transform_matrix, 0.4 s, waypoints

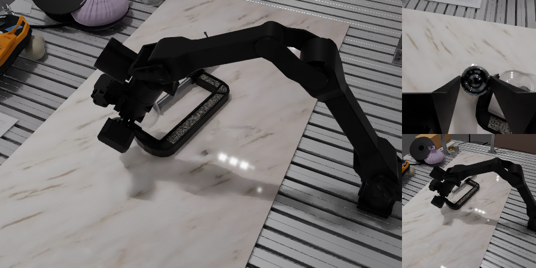R 540 118 90, 53 11 -84, 20 -98 0, 49. Camera 84 564 737, 33 -58 -74, -89 -46 -4
matrix: 0.822 0.199 0.534 0.540 0.169 -0.980 0.105 0.118 0.544 0.004 -0.839 0.090; gripper: 0.049

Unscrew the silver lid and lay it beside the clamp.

matrix: 0.813 0.266 0.519 0.539 0.221 -0.964 0.148 0.147 0.539 -0.005 -0.842 0.060; gripper: 0.043
